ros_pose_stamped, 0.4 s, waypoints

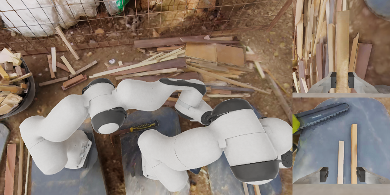R 77 -739 111, 5 1 -100, 30 -96 0, 57. L 329 -411 113, 49 8 -87, -86 -10 -50, 20. Camera 80 -170 1098, 22 3 -97, 12 -99 0
right_pose: {position: {x: 0.0765, y: -0.7388, z: 0.1112}, orientation: {x: -0.988, y: -0.149, z: -0.028, w: 0.003}}
right_gripper: {position: 0.0567}
left_pose: {position: {x: 0.3294, y: -0.4109, z: 0.1134}, orientation: {x: -0.724, y: 0.640, z: -0.165, w: 0.198}}
left_gripper: {position: 0.0199}

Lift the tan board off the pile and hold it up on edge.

right_pose: {position: {x: 0.0764, y: -0.7378, z: 0.1112}, orientation: {x: -0.988, y: -0.149, z: -0.028, w: 0.003}}
right_gripper: {position: 0.0576}
left_pose: {position: {x: 0.3252, y: -0.4047, z: 0.1552}, orientation: {x: -0.726, y: 0.639, z: -0.166, w: 0.192}}
left_gripper: {position: 0.0000}
